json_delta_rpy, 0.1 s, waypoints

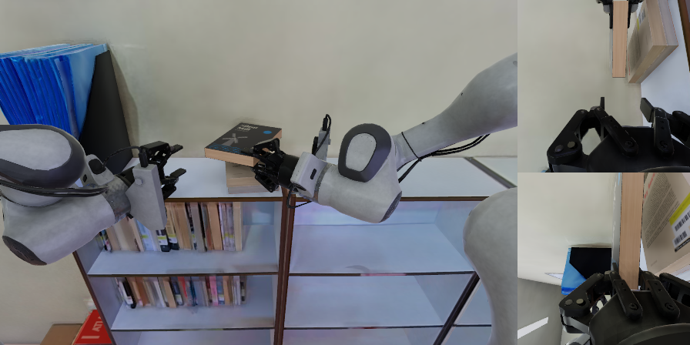R 483 14 402, 63 78 -2, 0 -2 -100, 28. L 474 177 400, 87 -50 1, 1 1 -100, 62. Camera -135 0 715, 87 -2 -50, -2 -100 1

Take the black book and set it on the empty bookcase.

{"right": {"position": {"x": -18.4, "y": -44.2, "z": 0.8}, "rotation": {"roll": 1.4, "pitch": 0.5, "yaw": -1.4}, "grip": 0.00}, "left": {"position": {"x": 1.6, "y": -7.2, "z": 4.0}, "rotation": {"roll": 2.0, "pitch": 2.9, "yaw": -3.8}, "grip": 0.25}}
